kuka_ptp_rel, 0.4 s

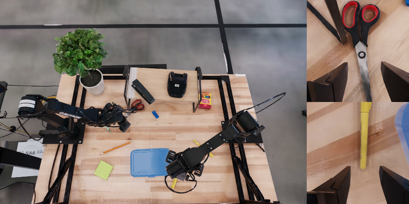R joints 31 114 78 -54 0 -36, -176 -146 47, 1 0 -100, 40 92 0, 32. L joints 5 81 28 -3 -25 -31, 95 171 47, 46 -45 -76, -72 -69 -3, 37. Camera -291 14 1051, 42 -1 -91, -1 -100 1

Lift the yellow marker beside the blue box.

R: GRIP(32.0)
L: PTP_REL {A1 1.02, A2 0.10, A3 0.09, A4 0.19, A5 0.33, A6 -0.72}
L: GRIP(36.7)
